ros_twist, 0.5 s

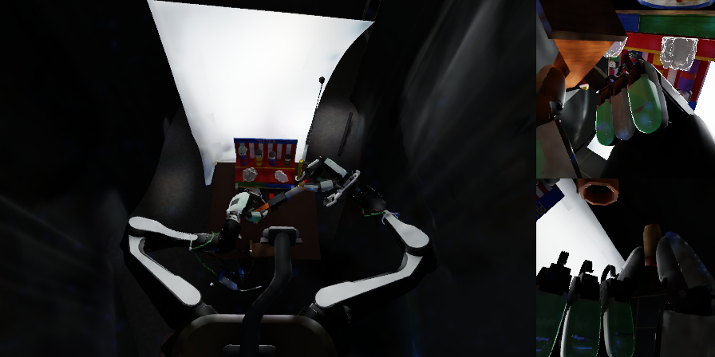R 422 -155 277, -42 82 39, -91 -35 -22, 13, tips 47 91 66, 47 53 70, 21 76 6, 35 74 -11, 48 72 -25. L 406 -10 105, 22 -96 -16, 98 21 3, 20, tips 31 -93 72, 31 -46 74, 20 -73 13, 36 -71 1, 49 -73 -16. Camera -101 -20 1123, 54 0 -84, 0 -100 1

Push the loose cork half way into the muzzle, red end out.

right_twist: {linear: {x: 0.021, y: -0.035, z: -0.032}, angular: {x: 0.01, y: 0.04, z: 0.01}}
right_gripper: {position: 0.000}
right_thumb: {thumb_x: 0.000, thumb_y: 0.000, thumb_z: 0.000}
right_index: {index_x: 0.000, index_y: 0.000, index_z: 0.000}
right_middle: {middle_x: 0.000, middle_y: 0.000, middle_z: 0.000}
right_ring: {ring_x: 0.000, ring_y: 0.000, ring_z: 0.000}
right_little: {little_x: 0.000, little_y: 0.000, little_z: 0.000}
left_twist: {linear: {x: 0.000, y: 0.000, z: 0.000}, angular: {x: 0.00, y: 0.00, z: 0.00}}
left_gripper: {position: 0.000}
left_thumb: {thumb_x: 0.000, thumb_y: 0.000, thumb_z: 0.000}
left_index: {index_x: 0.000, index_y: 0.000, index_z: 0.000}
left_middle: {middle_x: 0.000, middle_y: 0.000, middle_z: 0.000}
left_ring: {ring_x: 0.000, ring_y: 0.000, ring_z: 0.000}
left_little: {little_x: 0.000, little_y: 0.000, little_z: 0.000}
